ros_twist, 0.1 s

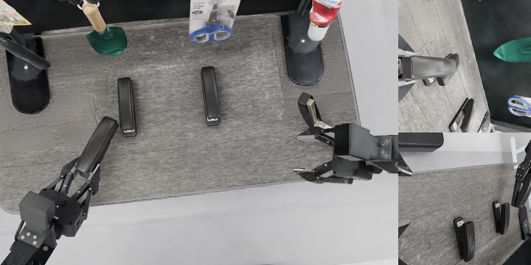R 385 -217 107, 18 68 -71, 97 -26 0, 55. L 413 181 76, 77 -46 -44, -52 -85 -1, 29. Camera 291 -15 942, 19 -2 -98, -13 -99 0

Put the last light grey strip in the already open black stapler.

right_twist: {linear: {x: -0.002, y: -0.082, z: 0.014}, angular: {x: 0.32, y: -0.14, z: -0.25}}
right_gripper: {position: 0.056}
left_twist: {linear: {x: 0.020, y: 0.063, z: 0.010}, angular: {x: -0.04, y: -0.03, z: 0.39}}
left_gripper: {position: 0.000}
